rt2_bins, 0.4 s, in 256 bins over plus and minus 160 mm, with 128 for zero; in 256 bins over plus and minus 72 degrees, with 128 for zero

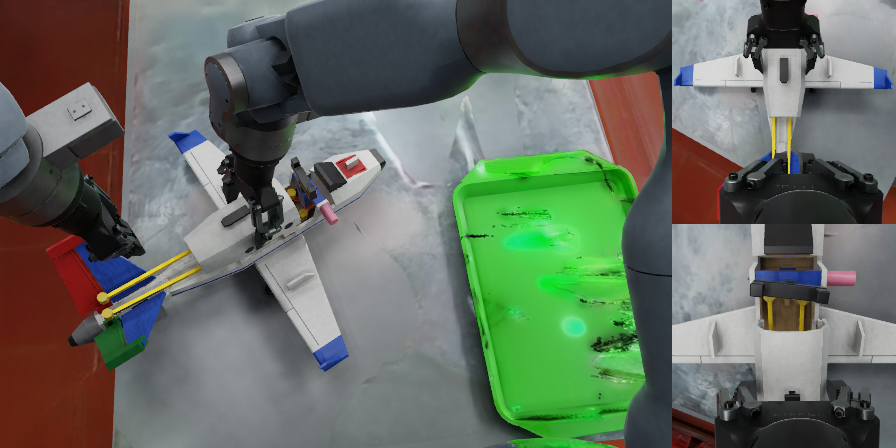R 482 25 119, -6 25 -97, -98 -20 1, 72. L 444 150 245, 4 -16 -99, -98 -20 -1, 13. Camera 113 41 900, 38 -16 -91, -38 -92 0

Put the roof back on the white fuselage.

0 128 128 128 128 128 128 179 128 128 128 128 128 128 222
